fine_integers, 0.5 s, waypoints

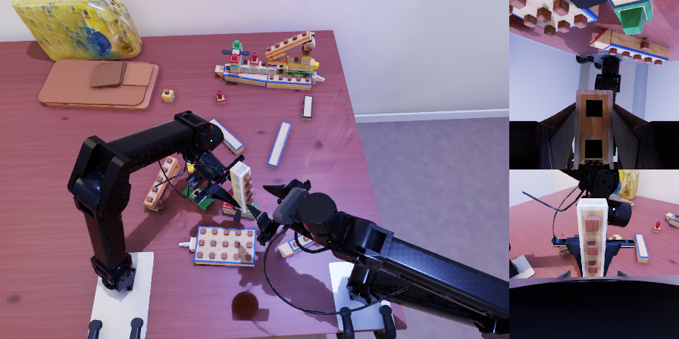R 156 -40 216, 53 75 -39, 79 -60 -9, 59. L 179 3 145, -59 -70 -40, 79 -61 -10, 31. Camera -110 -43 851, 47 2 -88, 4 -100 0
15586,-3964,21618,-20291,-9339,-12844,5886,17865,302,14514,20535,10979,-14210,3137

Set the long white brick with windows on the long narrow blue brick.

15917,-3684,22016,-20098,-9184,-13062,5966,17860,303,14528,20550,10965,-14222,0
